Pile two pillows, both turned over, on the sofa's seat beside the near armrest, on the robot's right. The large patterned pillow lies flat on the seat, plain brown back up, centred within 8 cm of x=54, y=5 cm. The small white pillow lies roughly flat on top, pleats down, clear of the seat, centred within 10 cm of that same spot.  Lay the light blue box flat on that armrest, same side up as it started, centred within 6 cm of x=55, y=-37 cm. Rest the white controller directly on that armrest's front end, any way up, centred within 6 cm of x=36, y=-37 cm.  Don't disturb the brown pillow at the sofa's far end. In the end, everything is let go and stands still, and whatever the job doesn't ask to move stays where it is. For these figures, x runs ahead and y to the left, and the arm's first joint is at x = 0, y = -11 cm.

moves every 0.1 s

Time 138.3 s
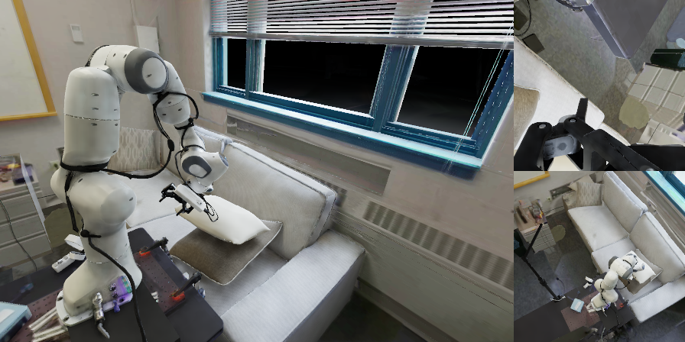C527 R405666468432573493427432495086e415519414

R423491463500449482500e447481476
R429491460503449481500e452482469
R435490458505448482500e457483463
R441489457508448483500e464484458
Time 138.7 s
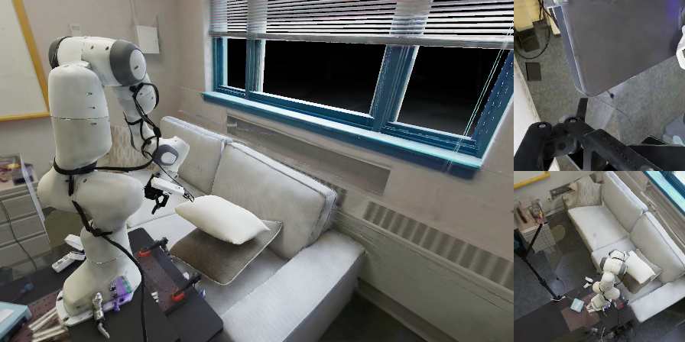C527 R381666459458583464432445452086e401516411

R447488457510448484500e471486454
R451488457512448485500e479487451
R454488457514449487500e486488450
R456488458515449489500e493490450
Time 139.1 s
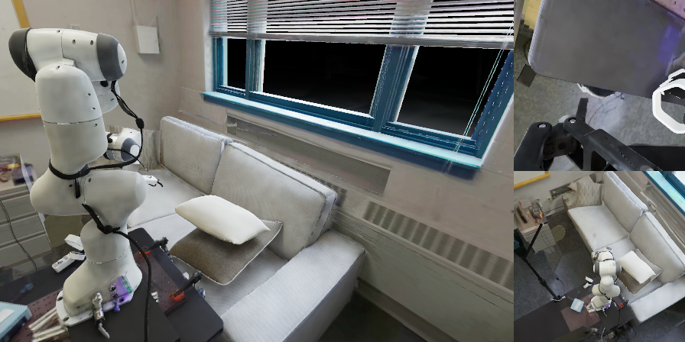C527 R363664448491591459464459416086e392513402

R458487457516450491500e500491451
R460487458517451493500e508492453
R463486458517453495500e514494456
R466486458516455497500e520495460
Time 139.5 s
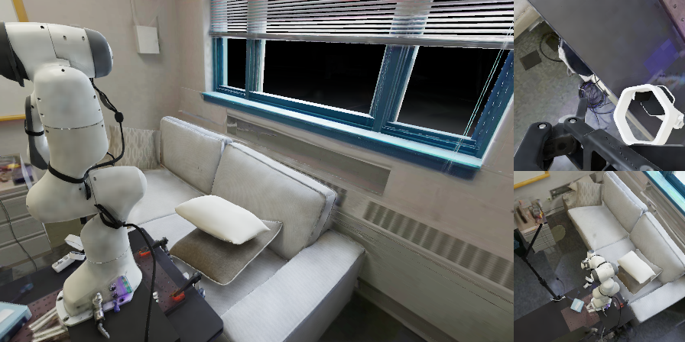C527 R347662435515596475510474404086e391511392

R469486458515457499500e524496465
R472487458515459501500e527497470
R475487459514461502500e530498474
R478488460513464503500e531499479
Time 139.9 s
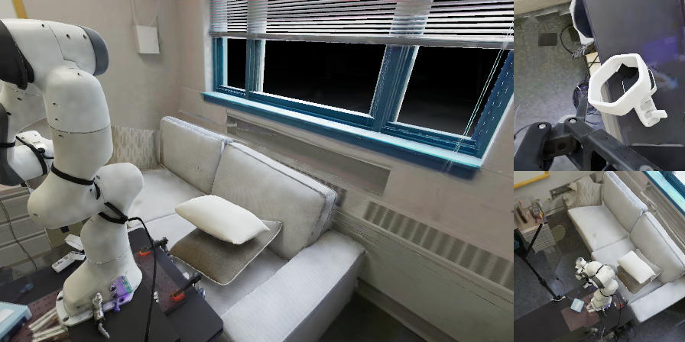C527 R336659422521598496551486415086e394511385

R481488462511467503500e531500483
R485489464510470504500e530500487
R488490468509474504500e529501490
R492491472508478504500e527501493
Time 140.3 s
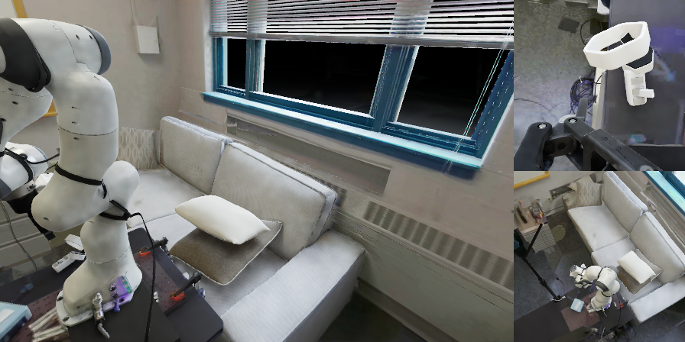C527 R328657411517598510576494435086e399510382

R495492477506482504500e525501495
R498493483505487503500e522501497
R501495490504492503500e519501498
R504496497503496502500e516501498
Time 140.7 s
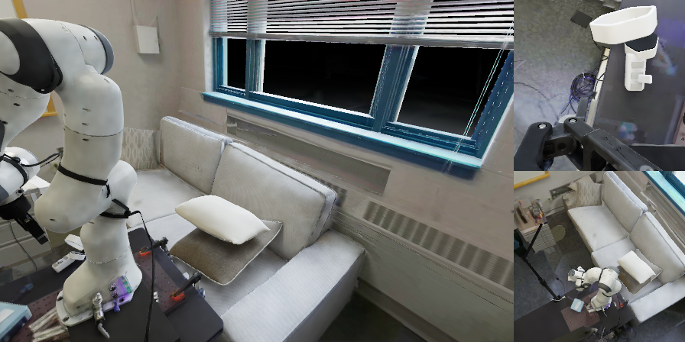C527 R326656405513598515585497447086e401510381

R506497500503498502500
R506497502
R506497502
R506497502
